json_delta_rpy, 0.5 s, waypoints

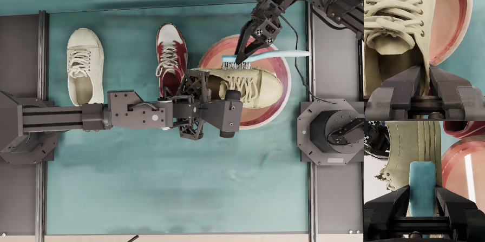R 180 -147 203, -73 59 -35, 40 -5 -91, 31. L 78 -73 189, 21 -44 -87, -96 8 -27, 3. Camera 4 -9 854, 3 0 -100, 0 -100 0

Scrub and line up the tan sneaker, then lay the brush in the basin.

{"right": {"position": {"x": -7.3, "y": -38.0, "z": 1.1}, "rotation": {"roll": 1.4, "pitch": 0.0, "yaw": -4.3}, "grip": 0.00}, "left": {"position": {"x": -0.1, "y": 0.1, "z": 0.2}, "rotation": {"roll": -0.1, "pitch": -0.2, "yaw": 0.0}, "grip": 0.00}}
